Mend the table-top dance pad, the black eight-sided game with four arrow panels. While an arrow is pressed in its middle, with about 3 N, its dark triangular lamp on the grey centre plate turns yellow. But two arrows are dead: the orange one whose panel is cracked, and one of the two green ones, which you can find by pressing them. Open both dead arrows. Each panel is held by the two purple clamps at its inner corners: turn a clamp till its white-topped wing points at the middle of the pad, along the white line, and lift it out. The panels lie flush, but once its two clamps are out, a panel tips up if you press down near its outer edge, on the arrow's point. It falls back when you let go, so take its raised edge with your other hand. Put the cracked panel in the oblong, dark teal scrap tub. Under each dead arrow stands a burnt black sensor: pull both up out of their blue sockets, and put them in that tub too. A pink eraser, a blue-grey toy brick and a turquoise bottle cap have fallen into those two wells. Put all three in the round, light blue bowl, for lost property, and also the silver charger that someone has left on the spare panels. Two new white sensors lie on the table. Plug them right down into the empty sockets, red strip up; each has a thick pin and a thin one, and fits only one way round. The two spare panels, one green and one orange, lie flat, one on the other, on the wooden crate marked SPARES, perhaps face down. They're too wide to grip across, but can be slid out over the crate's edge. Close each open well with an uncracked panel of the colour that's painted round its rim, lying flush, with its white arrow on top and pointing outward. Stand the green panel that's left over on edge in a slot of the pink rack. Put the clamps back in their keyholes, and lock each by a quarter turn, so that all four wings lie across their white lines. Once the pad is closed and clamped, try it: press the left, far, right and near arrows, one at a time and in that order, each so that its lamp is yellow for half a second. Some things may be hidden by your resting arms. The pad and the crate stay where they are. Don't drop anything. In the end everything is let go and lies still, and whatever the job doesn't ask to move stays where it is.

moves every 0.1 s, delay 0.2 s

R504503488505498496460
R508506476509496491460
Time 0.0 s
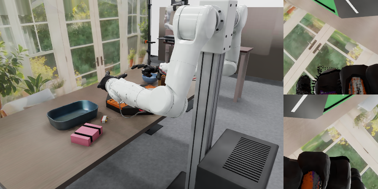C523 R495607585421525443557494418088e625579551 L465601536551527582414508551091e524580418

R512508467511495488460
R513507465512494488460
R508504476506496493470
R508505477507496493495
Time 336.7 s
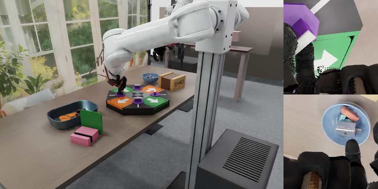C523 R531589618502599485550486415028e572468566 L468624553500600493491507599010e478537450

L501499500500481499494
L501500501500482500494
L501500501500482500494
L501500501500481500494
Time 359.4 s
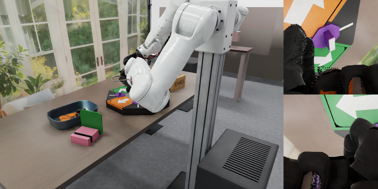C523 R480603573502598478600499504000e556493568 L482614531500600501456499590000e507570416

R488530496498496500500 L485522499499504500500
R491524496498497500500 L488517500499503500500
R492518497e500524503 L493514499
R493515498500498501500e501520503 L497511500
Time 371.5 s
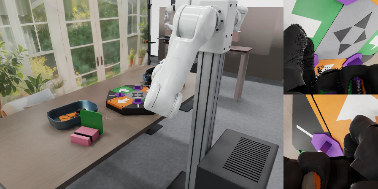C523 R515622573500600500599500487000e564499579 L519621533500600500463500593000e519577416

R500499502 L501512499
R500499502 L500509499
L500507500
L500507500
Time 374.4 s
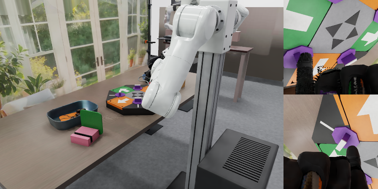C523 R519606578501600499599499486049e572484579 L517612529501600500463501593047e517575413

Re504501504 L496492497
L496492497
L496492497
L496492497
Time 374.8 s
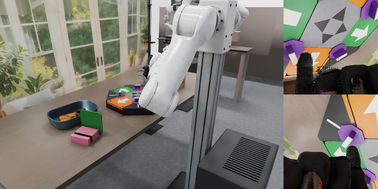C523 R520603579500600500599500486049e574481579 L515606528501600500463500593047e515573412

L497495498
L497497499
L498499500
L498499500
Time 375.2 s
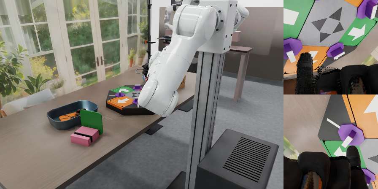C523 R519603579500600500599500486049e574481579 L515604527500600500463500593047e514572411

hold
hold
hold
hold
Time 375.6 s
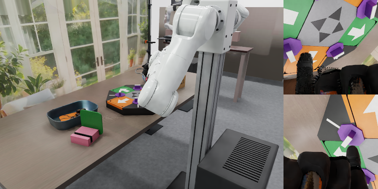C523 R520604579500600500599500486049e574481579 L515604527500600500463500593047e514572411

hold
hold
hold
hold
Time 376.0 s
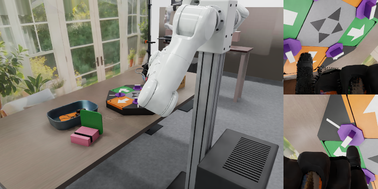C523 R520604579500600500599500486049e574481579 L514604527500600500463500593047e514572411

hold
hold
hold
hold
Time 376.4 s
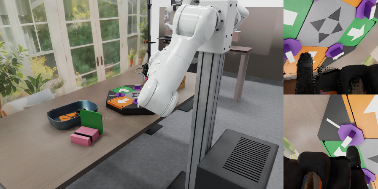C523 R519604579500600500599500486049e574481579 L514604527500600500463500593047e514572411

done
